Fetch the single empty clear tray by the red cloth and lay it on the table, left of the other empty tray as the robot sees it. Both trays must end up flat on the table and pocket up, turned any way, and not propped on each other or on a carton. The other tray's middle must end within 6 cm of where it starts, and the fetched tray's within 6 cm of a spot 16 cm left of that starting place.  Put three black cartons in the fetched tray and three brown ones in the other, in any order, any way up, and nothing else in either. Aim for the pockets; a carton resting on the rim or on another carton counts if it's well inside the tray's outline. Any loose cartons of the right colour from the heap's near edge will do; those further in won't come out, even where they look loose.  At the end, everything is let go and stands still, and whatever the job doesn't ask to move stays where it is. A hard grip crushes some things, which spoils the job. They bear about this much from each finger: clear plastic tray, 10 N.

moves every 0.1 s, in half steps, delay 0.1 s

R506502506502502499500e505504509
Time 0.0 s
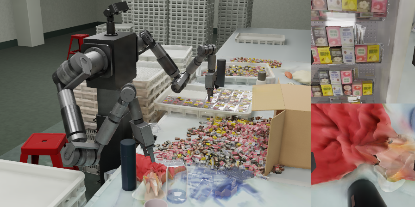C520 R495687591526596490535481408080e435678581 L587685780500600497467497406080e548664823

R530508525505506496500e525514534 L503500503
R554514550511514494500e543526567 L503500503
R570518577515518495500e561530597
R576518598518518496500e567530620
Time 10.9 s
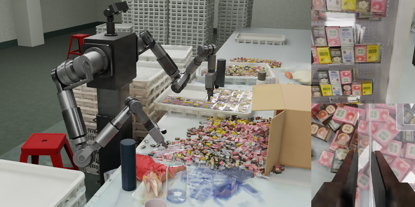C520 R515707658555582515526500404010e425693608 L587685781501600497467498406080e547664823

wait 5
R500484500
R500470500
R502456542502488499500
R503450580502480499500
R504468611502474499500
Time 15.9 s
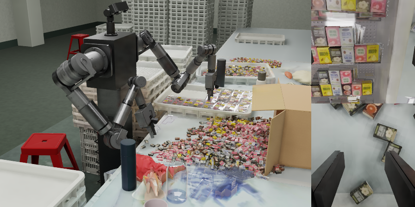C520 R497705680532594487464500407032e449689640 L587685781501600497467498406080e547664823

R485502471501518502500
R495502493
hold
hold
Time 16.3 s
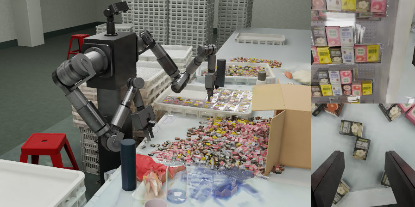C520 R495705676530594485456500410032e446690639 L587685781501600497467498406080e547664823

R505516502
R510534503499502498500
R508536499
R505530496
R503524497
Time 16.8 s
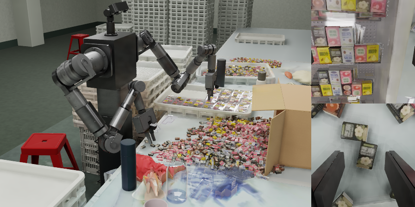C520 R498711676531594485455501411032e443691637 L587685781501600497467498406080e547664823

R503520497
R501510497
R499504498
hold
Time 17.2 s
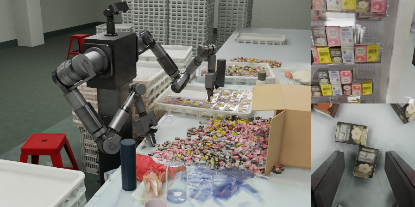C520 R498713676531594485455500411032e442692636 L587685781501600497467498406080e547664823

hold
hold
R500500500500500500478
R500500500500500500478
R500498500500500500492
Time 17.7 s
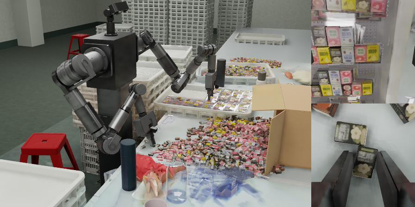C520 R498713676531594485455500411017e442692636 L587685781501600497467498406080e547664823

R500494500500500500494
R501472504500498500494
R502450506500496500494
R525454557501466496504
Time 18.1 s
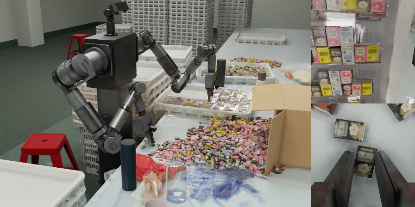C520 R497709676530594484456499410016e445690638 L587685781501600497467498406080e547664823

R542466604499438492500
R544482622498428490500
R546492626500424487500
R539496626500424489500
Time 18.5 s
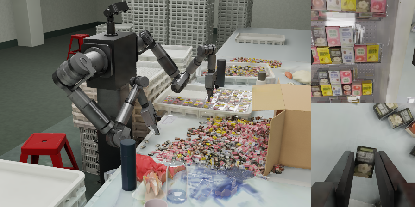C520 R507704701540591504507501400016e454686641 L587685781501600497467498406080e547664823

R536496628502426489500
R530496630504426488500
R524498630506426487500
R520498631509428488500e525480521
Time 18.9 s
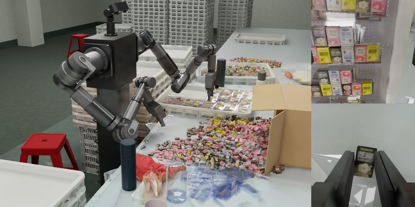C520 R512704726540588527555501416016e461682643 L587685781501600497467498406080e547664823

R515498629509430490500e524478532
R509512614509440495500
R511524596507448495500
R506530551504472499500
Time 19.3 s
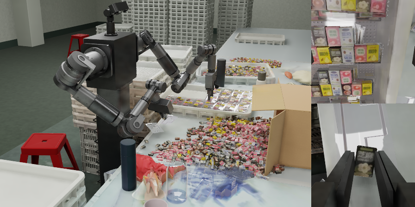C520 R515706754523582552591501458016e466678648 L587685781501600497467498406080e547664823

R502530512e478512514
R498518501e476516511
R495506504
hold
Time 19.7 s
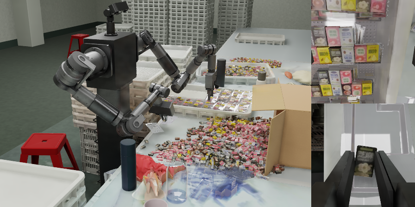C520 R515710756522582553592501461016e465678650 L587685781501600497467498406080e547664823

hold
hold
R500498500500500500514
R500498500500500500513
R498478494499502498505
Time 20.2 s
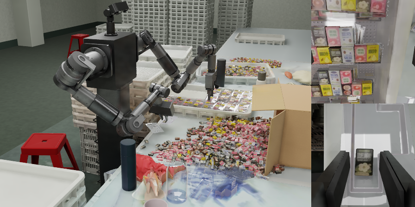C520 R515710756522582553592501460026e465678650 L587685781501600497467498406080e547664823

R496460489497504499500
R480466445492518503500
R465482404486532507500e474522482
R458496385482536509500e467528478
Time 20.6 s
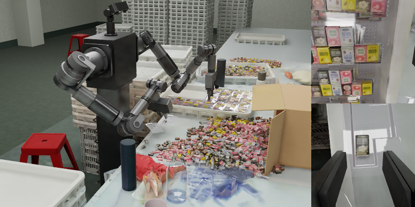C520 R511704744526586543586500448029e464679648 L587685781501600497467498406080e547664823

R452500385485538512500
R453502383486538514500
R453504383486536514500
R453502383486536514500
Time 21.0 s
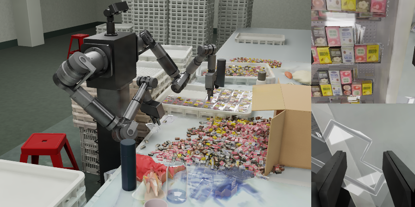C520 R501705719527593525568500426029e458683643 L587685781501600497467498406080e547664823

R455502382486538516500
R456502384489538517500
R455502387492538518500
R467502414494528513500
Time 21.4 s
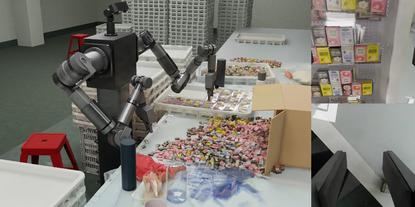C520 R492705698521597511547500412029e454686638 L587685781501600497467498406080e547664823

R479504442497518510500
R490502472498510505500e503500480
R497500491e509496488
hold
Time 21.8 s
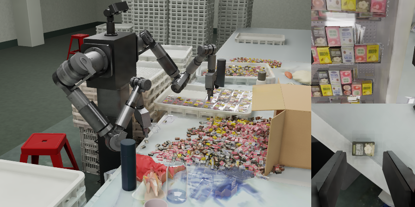C520 R488705687516598507536500407029e452687633 L587685781501600497467498406080e547664823

hold
hold
R501518502500502500507
R501536504500504500507
R498538501
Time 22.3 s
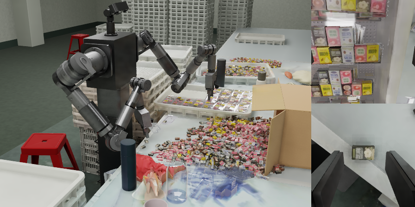C520 R489707688517598507535500406034e452688633 L587685781501600497467498406080e547664823

R497530499
R499524498
R500520500e500500483
R500512500e505498485
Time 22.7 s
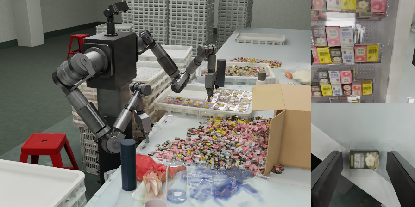C520 R488714689516598507534501406035e448689630 L587685781501600497467498406080e547664823

R501504497
hold
hold
hold
R500500500501500502484
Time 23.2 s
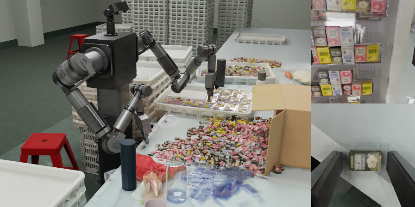C520 R489714688517598506535500406035e449689629 L587685781501600497467498406080e547664823

R500500500501500502484
R502496499500500500494
R500494500
R501474502
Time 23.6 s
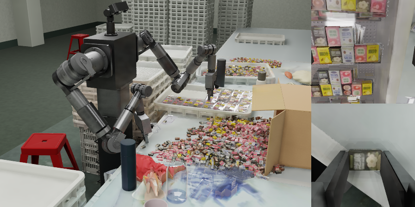C520 R488714688516599506535500406024e450688630 L587685781501600497467498406080e547664823

R501452504500498500500
R527454550505482492506e552472526
R547464594509470484500e558468532
R555480610508464482500
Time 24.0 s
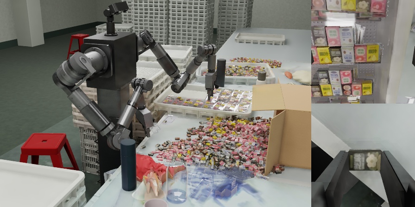C520 R493706697520597511544501410024e457685634 L587685781501600497467498406080e547664823

R556490618510460481500
R554496619511460483500
R556496618512460485500
R556496618514462486500
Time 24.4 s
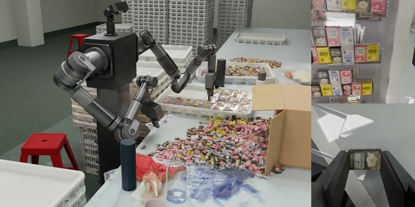C520 R506704723527592527569501428024e464680640 L587685781501600497467498406080e547664823

R556498618515462488500
R553498617516462490500
R554496619516462490500e514478550
R547512600514468493500e504486547
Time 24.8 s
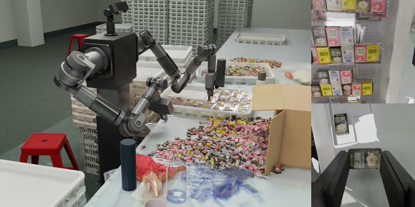C520 R516704745526586543586500449024e469676646 L587685781501600497467498406080e547664823

R533526586514474497500
R518532544506488500500
R505528513
R499516503
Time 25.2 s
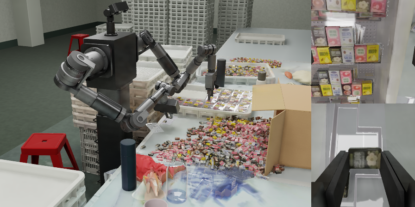C520 R523709759521582553592501462024e469673653 L587685781501600497467498406080e547664823

R498506501
hold
hold
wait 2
R500498500502498499514
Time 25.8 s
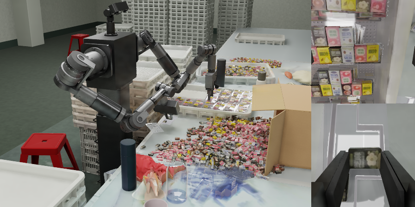C520 R522710759521582553592501462024e469674653 L587685781501600497467498406080e547664823

R500498500500498500513
R500480494500504500500
R500460489499506498500
R498466448497532499500
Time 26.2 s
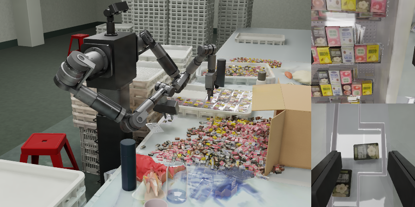C520 R522707758522582552592501460037e468675652 L587685781501600497467498406080e547664823

R495480404494558502500
R488494383495566504500
R487498381495568504500e447540483
R481502382496570506500e446538492
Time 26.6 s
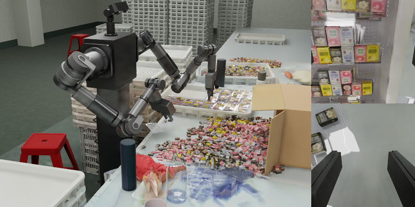C520 R521704734541585532562499421037e462680648 L587685781501600497467498406080e547664823

R475500384500570506500
R467500384499570504500
R462502384499572504500
R455502389501572504500
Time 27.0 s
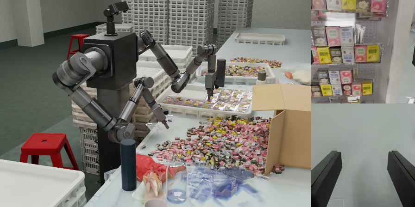C520 R515704708549587505510500401037e452686648 L587685781501600497467498406080e547664823

R452502390501574504500
R449504395501572504500
R449502399501568502500
R460502425501550502500
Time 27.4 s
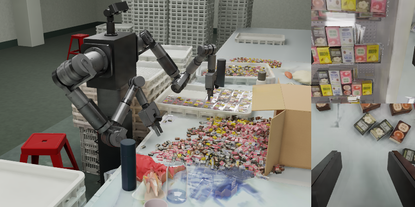C520 R505704685543588479456500410037e445689648 L587685781501600497467498406080e547664823

R473502450501532502500
R487502475501516502500
R498500494
hold
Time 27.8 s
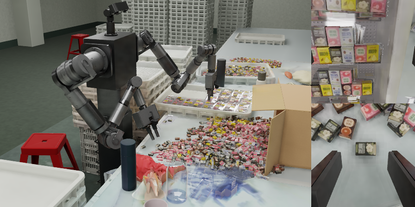C520 R501704678538588473443500418037e442690648 L587685781501600497467498406080e547664823

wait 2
R505518496
R510536492
R507538489
R505532490
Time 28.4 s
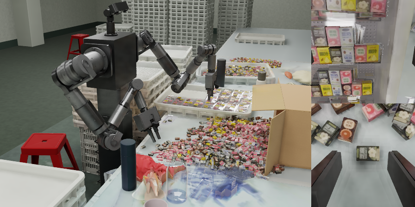C520 R503709677539588474443501418037e440691646 L587685781501600497467498406080e547664823

R504524494
R504520494
R503512497
R499504498
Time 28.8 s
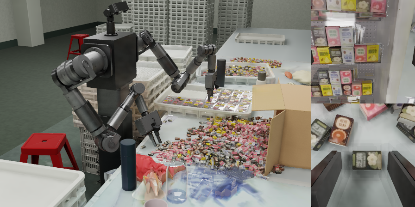C520 R504713676539588474443500418037e438692645 L587685781501600497467498406080e547664823

hold
hold
R500500500500500500482
R500500500500500500482
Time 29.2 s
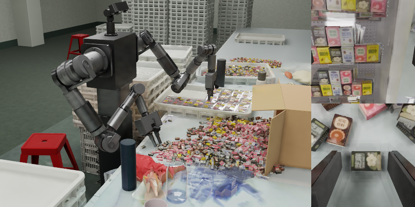C520 R504713676538588474443500418025e438692644 L587685781501600497467498406080e547664823

R500498500500500500494
R500496500
R503474501
R503452503499498498500
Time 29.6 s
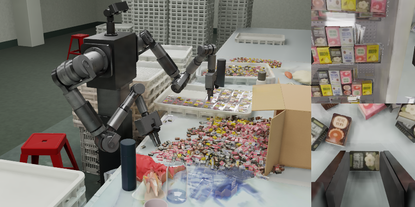C520 R503712676537589473443499418024e440691645 L587685781501600497467498406080e547664823

R533452550499468496506
R560466589498442494500
R570480605497432492500
R572492610497428492500
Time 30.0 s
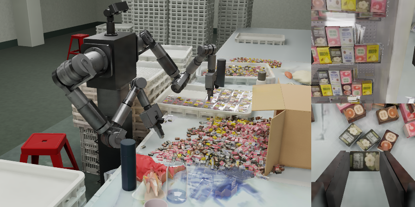C520 R512705689546587485469500405023e446689647 L587685781501600497467498406080e547664823

R564498613498428490500
R555498616500428489500
R539498620502428489500
R530498623503430486500
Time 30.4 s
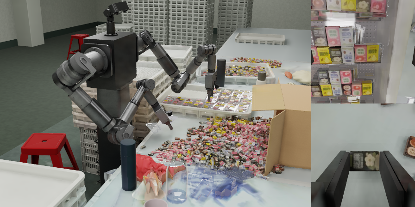C520 R525704718553583518532501405023e456685644 L587685781501600497467498406080e547664823

R516500626505432485500
R505500626508432487500
R497500627512434487500
R494500625513436489500
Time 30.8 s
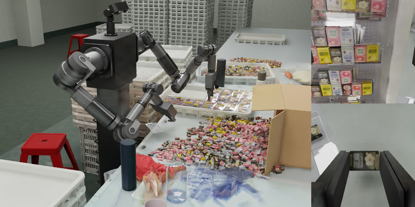C520 R526704743546576547571501430023e461681643 L587685781501600497467498406080e547664823

R492514607512446491500e508488529
R496526589511456494500e497494539
R493534551506478500500
R499532515
